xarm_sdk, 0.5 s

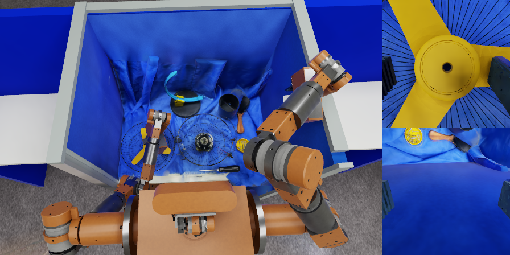R 383 -370 476, 30 -2 -95, 95 1 30, 88. L 383 200 50, -13 40 -91, 96 29 0, 76. Camera -2 7 1238, 37 -2 -93, -5 -100 0
right.set_servo_cartesian([383.2, -370.3, 476.3, 162.5, 1.4, 90.4])
right.set_gripper_position(850)
left.set_servo_cartesian([383.0, 200.3, 50.2, -179.7, -25.1, 106.8])
left.set_gripper_position(730)

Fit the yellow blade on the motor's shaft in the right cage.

right.set_servo_cartesian([383.2, -370.3, 476.2, 162.4, 1.3, 90.3])
left.set_servo_cartesian([383.1, 200.1, 45.1, -179.9, -25.3, 106.8])
left.set_gripper_position(715)
